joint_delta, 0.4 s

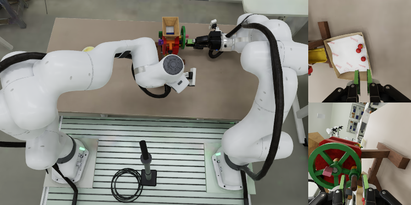R joints 0 31 -5 -114 86 83 -70, 549 -180 96, -6 100 0, 26 2 -97, 34. L joints -80 2 19 -126 26 135 9, 324 -67 99, 34 1 -94, -94 -6 -34, 18. Camera -204 -17 1076, 38 0 -92, 4 -100 1

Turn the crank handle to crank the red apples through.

R498500499500498498499499 L510413509440527478513523
